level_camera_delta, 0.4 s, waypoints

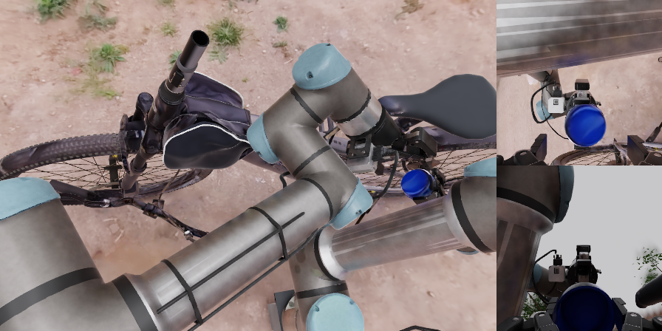R 407 652 227, -72 -65 25, 29 5 96, 62. L 356 612 247, 72 64 -26, -63 76 15, 88. Camera 1422, 7 93 37, 100 -8 0

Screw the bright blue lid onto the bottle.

R499499501500501501460 L540536483501499502500
